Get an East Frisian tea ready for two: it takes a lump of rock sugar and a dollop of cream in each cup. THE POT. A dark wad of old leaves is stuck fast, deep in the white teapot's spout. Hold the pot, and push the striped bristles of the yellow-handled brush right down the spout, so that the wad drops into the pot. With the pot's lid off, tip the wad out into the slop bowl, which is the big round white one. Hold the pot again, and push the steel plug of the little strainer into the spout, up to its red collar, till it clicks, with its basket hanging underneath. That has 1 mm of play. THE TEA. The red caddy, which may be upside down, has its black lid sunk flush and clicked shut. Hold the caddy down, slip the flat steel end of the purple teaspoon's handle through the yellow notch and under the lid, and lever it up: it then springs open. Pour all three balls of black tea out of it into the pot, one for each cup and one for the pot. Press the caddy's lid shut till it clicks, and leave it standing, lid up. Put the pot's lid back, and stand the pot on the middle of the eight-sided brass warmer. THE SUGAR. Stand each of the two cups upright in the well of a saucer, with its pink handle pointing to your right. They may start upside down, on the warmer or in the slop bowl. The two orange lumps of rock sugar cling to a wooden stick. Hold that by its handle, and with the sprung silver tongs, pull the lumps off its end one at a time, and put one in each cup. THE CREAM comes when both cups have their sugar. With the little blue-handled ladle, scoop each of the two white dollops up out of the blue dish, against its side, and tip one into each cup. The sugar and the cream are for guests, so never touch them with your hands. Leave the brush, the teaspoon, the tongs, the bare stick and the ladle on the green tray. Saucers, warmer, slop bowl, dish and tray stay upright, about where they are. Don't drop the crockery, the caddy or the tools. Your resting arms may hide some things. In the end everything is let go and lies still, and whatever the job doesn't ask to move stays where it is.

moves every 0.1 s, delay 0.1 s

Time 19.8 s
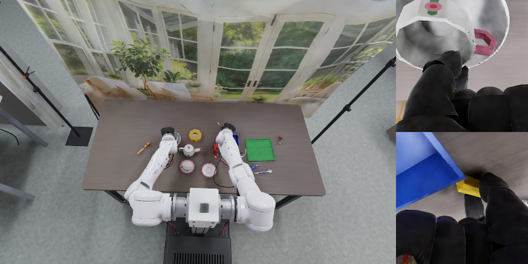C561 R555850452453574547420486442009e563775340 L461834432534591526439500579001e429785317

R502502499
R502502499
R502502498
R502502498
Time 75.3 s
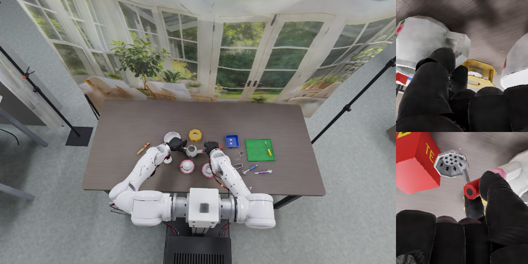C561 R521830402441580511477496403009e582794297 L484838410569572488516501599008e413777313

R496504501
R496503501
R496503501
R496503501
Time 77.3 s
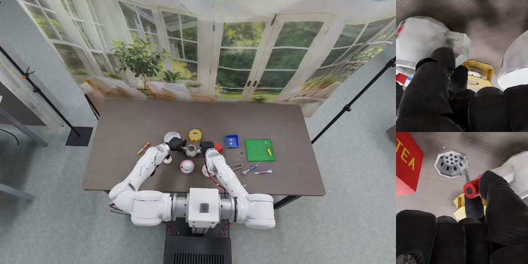C561 R514835404442581510478497403009e577795300 L483838410569572489516500599008e413777313

R496502496
R496502496
R496502496
R496502496
R496502496499499501522 L501500499500501499524
R496502496499499501522 L501500499500501499524
R497501497499499500515 L501500500500500500516
L500498502
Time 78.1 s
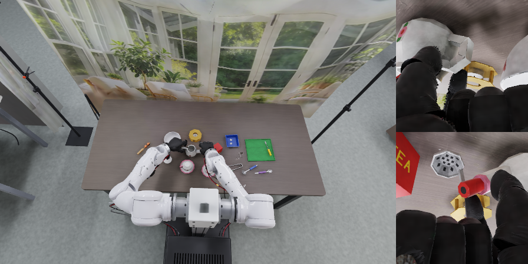C561 R513835403441580509479496402025e576795300 L484839409569572488517501599026e413777313

L501498501
L500499501
hold
R505490499 L499499502
R510480498 L499499502
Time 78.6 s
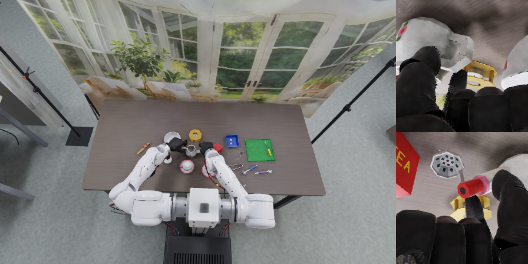C561 R514835403441581509479495402026e577795300 L484838409569572488517501599026e413777313

R516481501501496499540 L500499502
R518488503501491498540 L500498501
R522495507502487497524 L500498501
R523498510502484496506 L500498502
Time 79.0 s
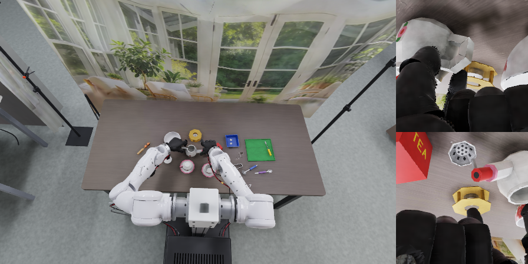C561 R518829403442581503489496401065e583793301 L484839409569572488517501599026e413777313

R525501512502483495500 L499499502
R525501513503483495500 L499499502
R525501512503483495500 L499498502
R525501511502483495500 L499498502
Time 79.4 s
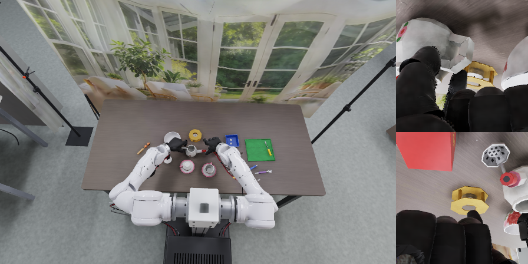C561 R527829407448585490519500402068e594788307 L484839409569572488517501599026e413777313

R525501512502483495500 L499498502
R525501512502483495500 L499498502
R522502510502485496500 L499498502
R519501509502487496500 L499498502
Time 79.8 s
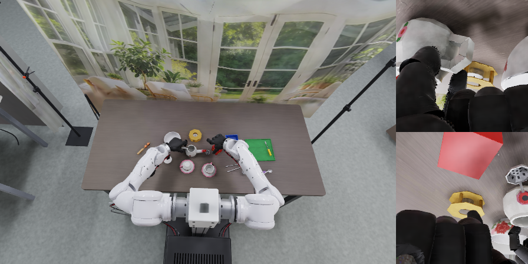C561 R534829410456588481540500409068e599783313 L484839409569572488517501599026e413777313

R515501507501489497500 L499498502
R509500505501495498500 L499498502
R507503504500497499500
R505506502500496499500
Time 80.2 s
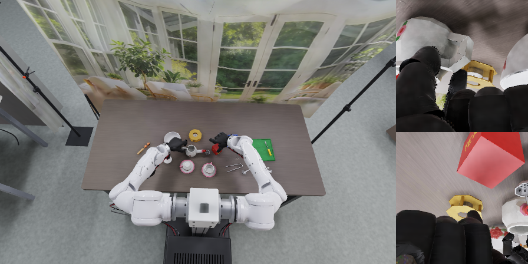C561 R539830412462590477553500415068e602780318 L484838410569572488516500599026e413777313

R507506503500496499500
R506506502500496499500
R507506503501496499500
R505505502501497499500
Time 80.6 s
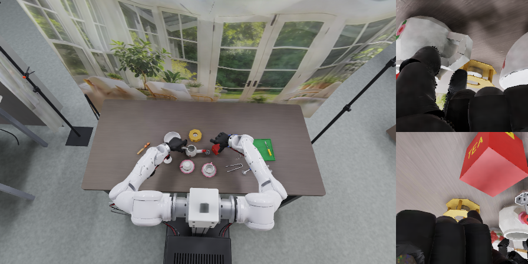C561 R540832413465590476557500418068e602779319 L484838410569572488516500599026e413777313

R504503501
R502501500e505495503
Re505495503
R502501500
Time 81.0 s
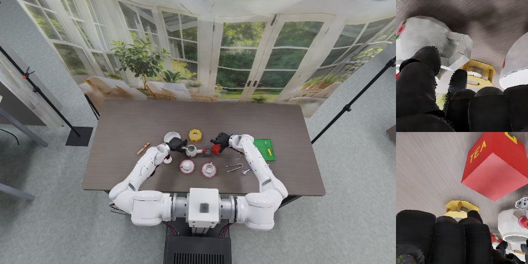C561 R541833413466591475559500419068e602778320 L484838410569572488516500599026e413777313

hold
hold
hold
R501508501
R501514501
